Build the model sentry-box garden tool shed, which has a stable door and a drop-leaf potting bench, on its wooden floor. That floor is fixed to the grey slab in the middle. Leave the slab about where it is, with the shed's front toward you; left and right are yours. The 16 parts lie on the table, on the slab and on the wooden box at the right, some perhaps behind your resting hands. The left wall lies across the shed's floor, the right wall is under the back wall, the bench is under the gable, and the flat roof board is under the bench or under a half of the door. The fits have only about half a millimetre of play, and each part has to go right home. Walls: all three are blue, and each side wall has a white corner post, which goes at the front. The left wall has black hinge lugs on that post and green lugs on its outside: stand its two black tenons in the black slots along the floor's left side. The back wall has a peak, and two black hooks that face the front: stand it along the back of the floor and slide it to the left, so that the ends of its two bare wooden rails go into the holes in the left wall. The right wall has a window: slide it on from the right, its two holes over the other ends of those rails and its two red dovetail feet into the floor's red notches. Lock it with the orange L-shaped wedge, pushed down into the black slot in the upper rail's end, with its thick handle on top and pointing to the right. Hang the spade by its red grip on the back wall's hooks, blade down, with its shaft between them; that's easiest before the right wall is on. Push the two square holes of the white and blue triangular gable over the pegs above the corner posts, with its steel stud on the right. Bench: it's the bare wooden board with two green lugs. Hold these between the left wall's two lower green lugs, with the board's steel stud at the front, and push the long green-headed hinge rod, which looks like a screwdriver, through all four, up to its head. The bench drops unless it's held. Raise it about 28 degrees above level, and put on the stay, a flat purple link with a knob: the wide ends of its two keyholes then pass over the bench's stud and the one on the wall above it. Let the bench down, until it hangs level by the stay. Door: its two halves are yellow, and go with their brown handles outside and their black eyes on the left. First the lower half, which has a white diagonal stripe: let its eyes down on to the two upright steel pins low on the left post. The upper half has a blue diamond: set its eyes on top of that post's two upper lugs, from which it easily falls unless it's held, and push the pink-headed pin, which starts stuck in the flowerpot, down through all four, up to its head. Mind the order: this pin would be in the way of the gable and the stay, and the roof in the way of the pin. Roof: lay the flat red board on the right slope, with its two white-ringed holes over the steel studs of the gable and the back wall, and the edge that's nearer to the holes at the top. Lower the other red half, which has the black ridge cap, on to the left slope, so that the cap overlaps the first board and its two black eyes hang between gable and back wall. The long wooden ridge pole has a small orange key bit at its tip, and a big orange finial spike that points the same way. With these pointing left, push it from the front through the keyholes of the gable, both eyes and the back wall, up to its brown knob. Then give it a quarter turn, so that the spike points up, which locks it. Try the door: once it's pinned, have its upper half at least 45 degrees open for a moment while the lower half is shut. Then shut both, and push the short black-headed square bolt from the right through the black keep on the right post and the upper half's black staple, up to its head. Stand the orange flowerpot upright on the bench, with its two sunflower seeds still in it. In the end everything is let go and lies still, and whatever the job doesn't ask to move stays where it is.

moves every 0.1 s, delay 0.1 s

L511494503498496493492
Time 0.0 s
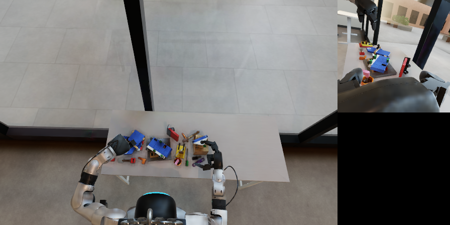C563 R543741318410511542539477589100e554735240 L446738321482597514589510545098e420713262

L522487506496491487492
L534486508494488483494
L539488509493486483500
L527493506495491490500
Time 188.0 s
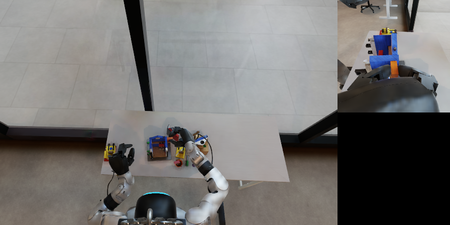C563 R506743335412547498498499600010e554715277 L460723317544529585466418546015e431732248

R501502498
R500502497
R499502497
R498502497
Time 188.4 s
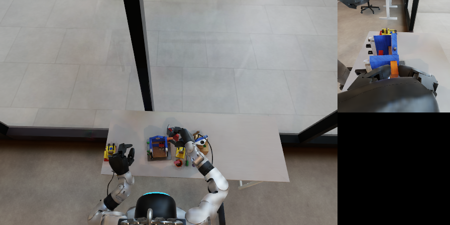C563 R506743335412547499498499600010e554715277 L460723317544529585466418546015e431732248

R498503498
R497503499
R498504500
R499504501
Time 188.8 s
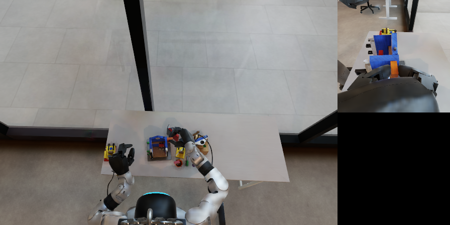C563 R506743335412547499498499600010e554715277 L460723317544529585466418546015e431732248

R499503500
R500503500
R500503499
R501503498
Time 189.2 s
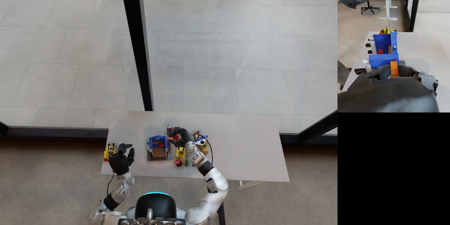C563 R506743335411546498498500600010e554715277 L460723317544529585466418546015e431732248

R500503497
R499503497
R499504498
R498504498
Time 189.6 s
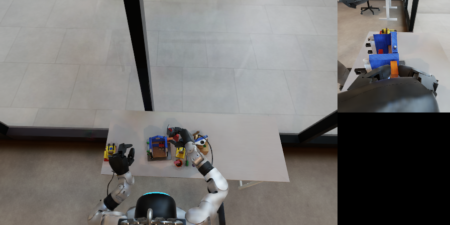C563 R506744335411546499498499600010e554715277 L460723317544529585466418546015e431732248

R498504498
R499504499
R499506499
R498508499
R498509498
R498508498
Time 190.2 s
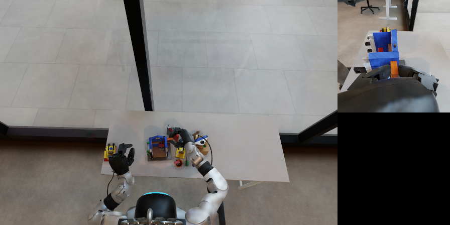C563 R506745335411546499498499600010e553716277 L460723317544529585466418546015e431732248

R498508498
R498509498
R499508498
R499506498
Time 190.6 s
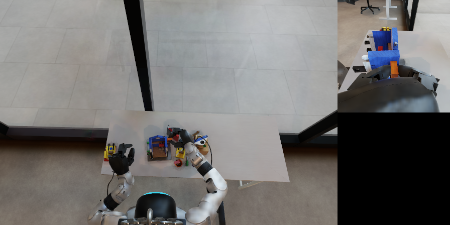C563 R506746335411546499498499600010e553717277 L460723317544529585466418546015e431732248

R499506498
R499506498
R499506498
R499506498
R499506498
R499506498
R499504498499500499520
R499503498499500499520
R499503498499500499516
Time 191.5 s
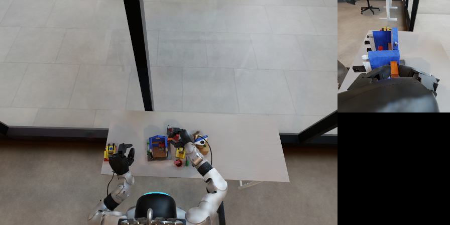C563 R506746335411546498498499600012e553717277 L460723317544529585466418546015e431732248

R499500499500500500510
R499498500501500500507
R499498500501500500506
R503497501500500500505
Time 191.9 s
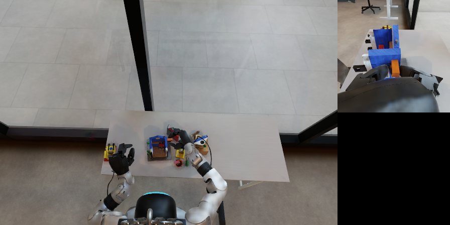C563 R505747334411546498497500600019e553717276 L460723317544529585466418546015e431732248

R506496502500500500505
R510493503
R512491504
R514488505
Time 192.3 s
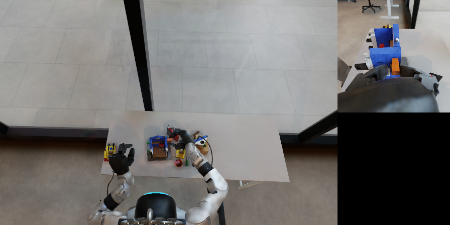C563 R507747334412547497497501600020e554716276 L460723317544529585466418546015e431732248

R514487505
R509490504
R504493503
R501495503
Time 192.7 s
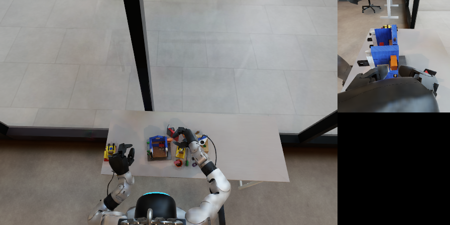C563 R511744335412547497497501600020e556714276 L460723317544529585466418546015e431732248

R501495503
R502496503
R502497502
R502498501
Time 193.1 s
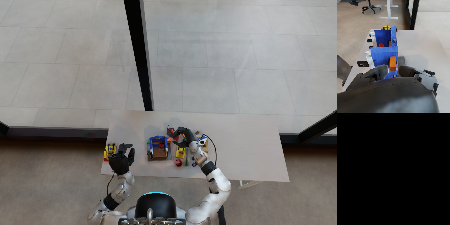C563 R511744336412547497497500600020e556714276 L460723317544529585466418546015e431732248

hold
hold
hold
hold
R509495494506498495540
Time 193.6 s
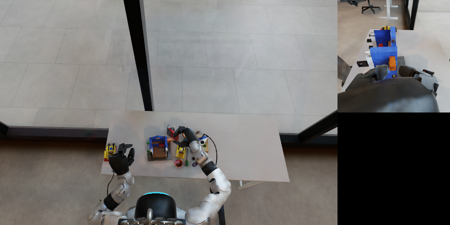C563 R512743336412547498497500600020e556714275 L460723317544529585466418546016e431732248

R518489488511496491540
R524487487514494486533
R521489488513492485521
R522494491511492483514
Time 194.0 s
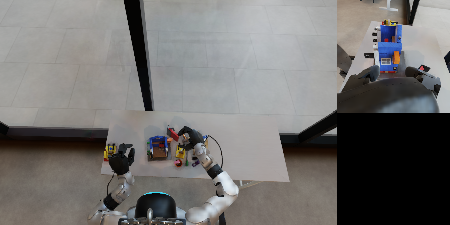C563 R519739333417556500493489599048e562710272 L460723317544529585466418546016e431732248

R524498493509492482510
R525502496507492480508
R526503498506491479506
R527505501505492479505
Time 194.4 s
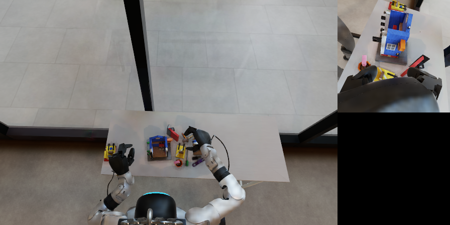C563 R527737331431572500481481596055e566705268 L460723317544529585466418546016e431732248

R531509504503493478505
R532513506501494478505
R533515507499495478505
R525513505498497484500
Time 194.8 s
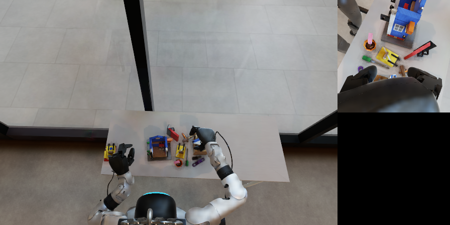C563 R535739332450587497467484593056e566703269 L460723317544529585466418546016e431732248

R520513505497498487500
R518513505497498489500
R518512505497498489500
R517511504498499490500
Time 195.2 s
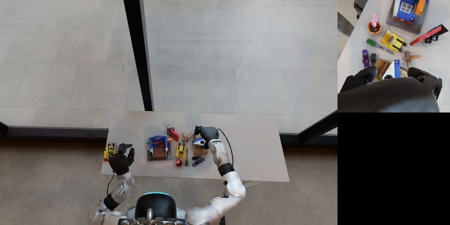C563 R542742334464593494462491592056e565702271 L460723317544529585466418546016e431732248

R512508503498499493500
R509509502498500494500
R506509502498500496500
R506510503499500496500
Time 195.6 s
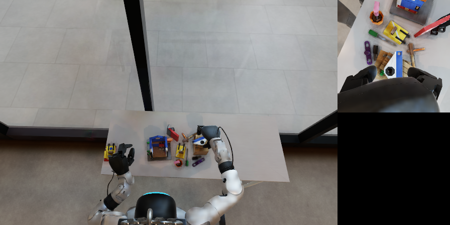C563 R545744336471595492460496591056e564703272 L460723317544529585466418546016e431732248

R506510503499500496500
R507510503499500496500
R506508503499500496500
R504505502
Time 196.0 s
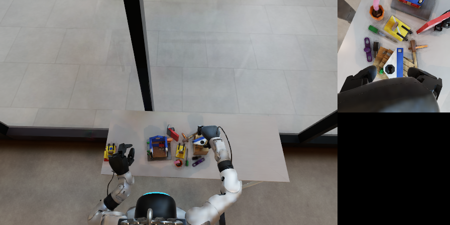C563 R546747336475596490459498591056e562704274 L460723317544529585466418546016e431732248

R503503501
R502503500
R502502500
R502502500
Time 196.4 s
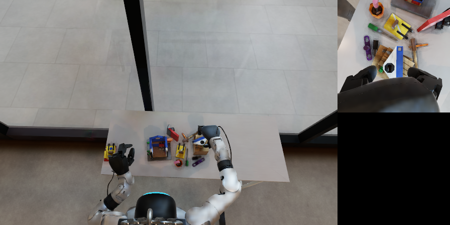C563 R547747337476597490459499591056e562704274 L460723317544529585466418546016e431732248

R502502500
R502501500
hold
hold
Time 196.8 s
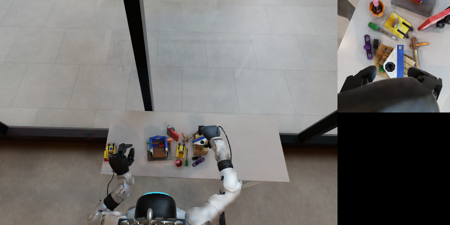C563 R547748337477597490459500591056e562704274 L460723317544529585466418546016e431732248

hold
R498503499
R497506499
R498506499
R498508498498500500500
R498508498
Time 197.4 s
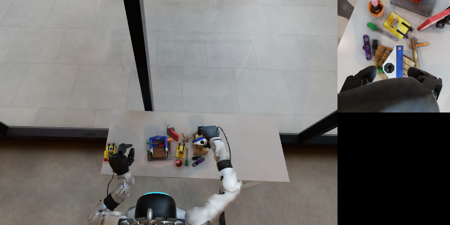C563 R547749337477597490459499591056e561704275 L460723317544529585466418546016e431732248

R499508498
R500508498
R499509498499500501500
R499508498
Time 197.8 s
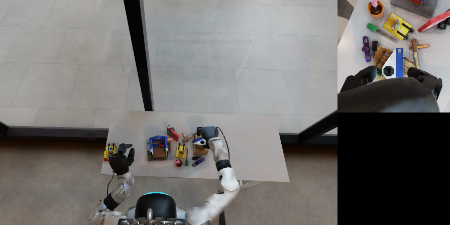C563 R546751337476597489459500591056e561705275 L460723317544529585466418546016e431732248

R500508498
R500508498
R500509498
R501508499
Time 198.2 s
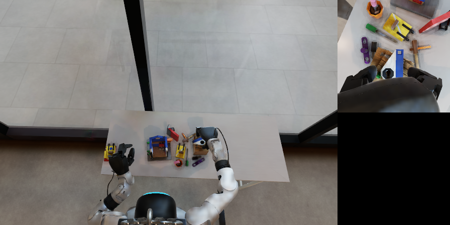C563 R545753337475596489458500591056e560706275 L460723317544529585466418546016e431732248

R501506499
R501504498
R500500500500500500500
hold
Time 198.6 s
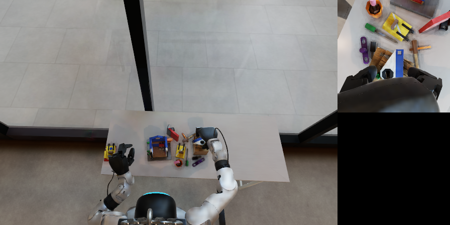C563 R545753337475596489458499591057e560707276 L460723317544529585466418546016e431732248

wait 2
R501501500500500500460
R500501500500500500460
R500501500500500500460
R499502499500500500463
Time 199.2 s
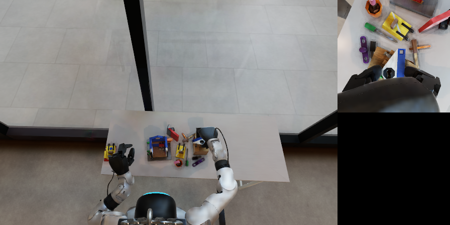C563 R545753337475596490458499591040e560707276 L460723317544529585466418546016e431732248

R500502499500500500464
R500502499500500500464
R500502499
R500502499
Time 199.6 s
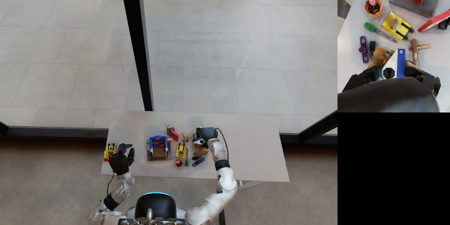C563 R545753337475596490458499591040e560707275 L460723317544529585466418546016e431732248

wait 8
R500497499
R500492499
R500484499
R501476501
R501478503
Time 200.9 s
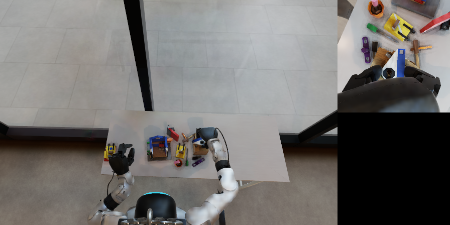C563 R545751336477597489458500591040e560706275 L460723317544529585466418546016e431732248

R499486503
R499492502
R500493502
R501493503
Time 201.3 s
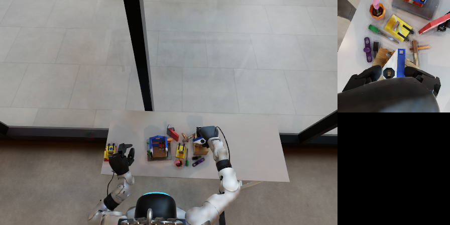C563 R545749336477597488458501591040e561704275 L460723317544529585466418546016e431732248

R501493503
R501494502
R500496501
R501498501
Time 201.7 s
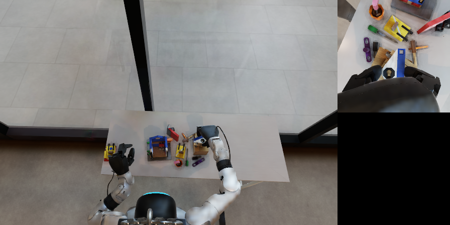C563 R545747337476596489458500591040e561704275 L460723317544529585466418546016e431732248

hold
hold
hold
hold
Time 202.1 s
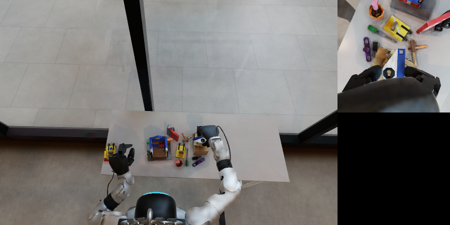C563 R545747337476596490458499591040e562703274 L460723317544529585466418546016e431732248

R495488490499492498490
R490476479498485496490
R486472474497479495490
R481476473497476495490
R482481476497475494490
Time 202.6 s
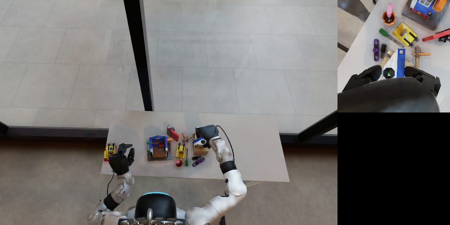C563 R543739331481597485445502583040e565698271 L460723317544529585466418546016e431732248

R485482477497476493490
R485484478497476492490
R486485479498477492490
R486487480498477491490
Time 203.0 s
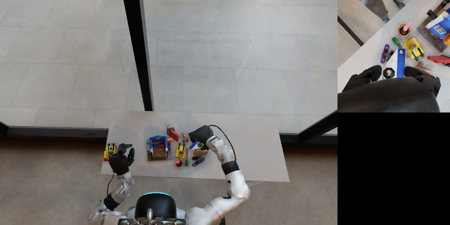C563 R537731324494598479424509564040e566694270 L460723317544529585466418546016e431732248

R487487481498477491490
R487488482499477491490
R486489482499477491490
R485491483500478491490
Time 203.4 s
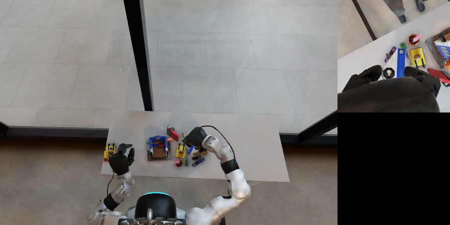C563 R533725318510597479411518542040e565691271 L460723317544529585466418546016e431732248

R485491484500478491490
R486492485500478490490
R485493486501478490490
R485495487501478489490e492501510
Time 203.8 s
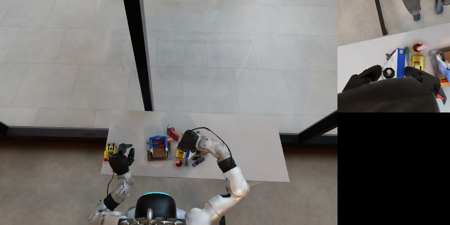C563 R528721313525595484406528517040e563688273 L460723317544529585466418546016e431732248

R486496488502478489490e491502511
R485495489503478490490
R487495490504479489490
R486497491504479489490
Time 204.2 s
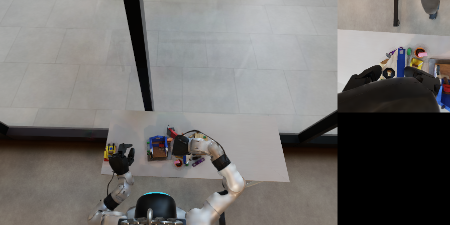C563 R523719310540591496409540494040e560688276 L460723317544529585466418546016e431732248

R486498491504479489490
R487501492505480488490
R487502493505480488490
R487504494506481488490
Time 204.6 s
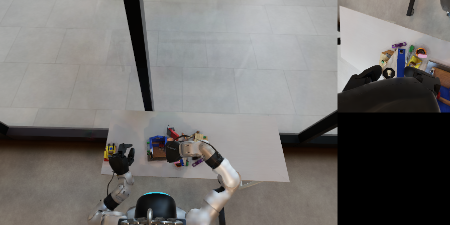C563 R518717307551585513418552475040e556686280 L460723317544529585466418546016e431732248

R487504495507481488490
R487505496508481488490
R487506497508481488490
R487507497508481488490
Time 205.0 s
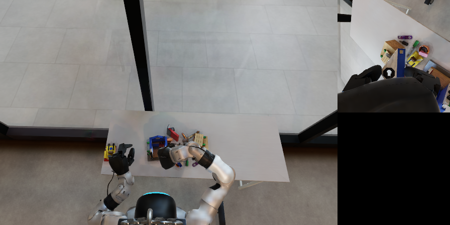C563 R513718305556576533434565463040e551686283 L460723317544529585466418546016e431732248

R487508498509481488490
R487509499510482488490
R488510500511482488490
R488510502512483489490
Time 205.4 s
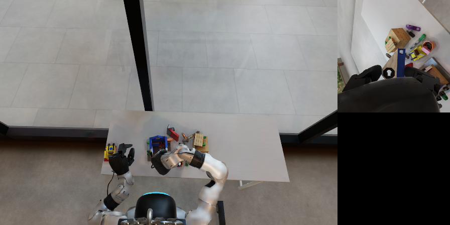C563 R508720305556564553452577458040e546686287 L460723317544529585466418546016e431732248

R487511503513482489490
R487513504513483489490
R487515505513483489490
R488516506514484490490
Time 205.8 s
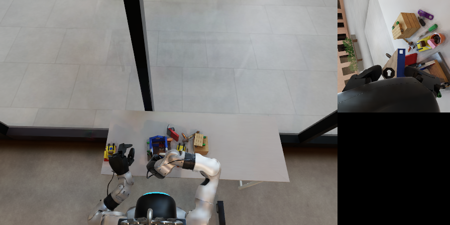C563 R503723305549548573471588462040e540688289 L460723317544529585466418546016e431732248

R487516507515483490490
R487518508515483491490
R486518509515483491490
R487520510516484492490
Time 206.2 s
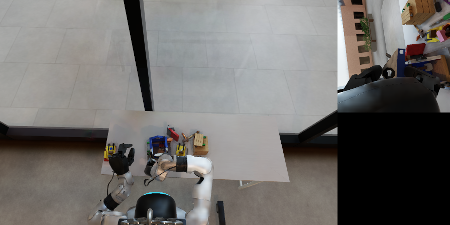C563 R498729307537530588487595473040e534693291 L460723317544529585466418546016e431732248

R487520509516485492490
R491515507512489495490
R493513506509491496490
R494512506507493497490
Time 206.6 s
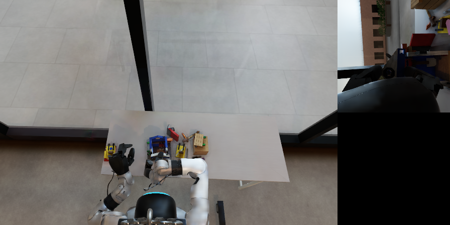C563 R494734310524513596497599487040e530700291 L460723317544529585466418546016e431732248

R493513504506493497490
R495511504506495497490
R497508503504496498490
R497507503502497499490
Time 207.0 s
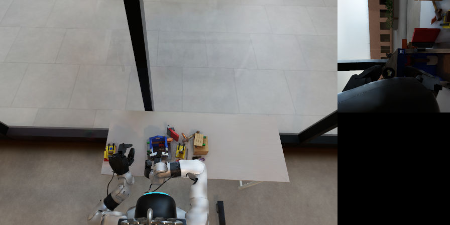C563 R493737312518506598501600494040e530703290 L460723317544529585466418546016e431732248

R497507505
R498507506501499499490
R498507506
R498506502e498497501
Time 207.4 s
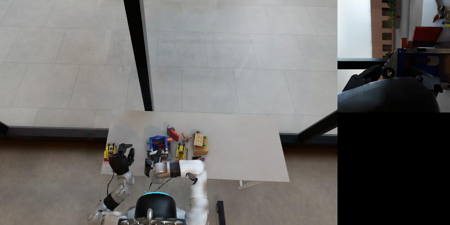C563 R492739315517504599502600496040e529703290 L460723317544529585466418546016e431732248

R498504500e498497501
R498503498
R499504498
R499504498
